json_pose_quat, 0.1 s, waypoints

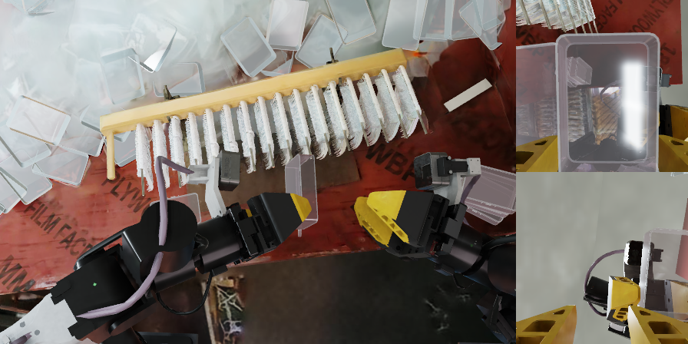R 178 -56 292, 33 86 38, 12 36 -92, 33. L 176 39 256, 44 -83 -33, -3 -39 92, 58. Camera -4 -4 933, 32 12 -94, 4 -99 -12
{"right": {"position": [0.178, -0.056, 0.292], "rotation": [0.818, -0.546, 0.106, -0.146], "gripper": 0.033}, "left": {"position": [0.176, 0.039, 0.256], "rotation": [0.542, 0.809, 0.115, 0.198], "gripper": 0.058}}

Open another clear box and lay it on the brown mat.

{"right": {"position": [0.184, -0.054, 0.276], "rotation": [0.805, -0.563, 0.134, -0.133], "gripper": 0.032}, "left": {"position": [0.177, 0.037, 0.275], "rotation": [0.557, 0.796, 0.110, 0.209], "gripper": 0.045}}
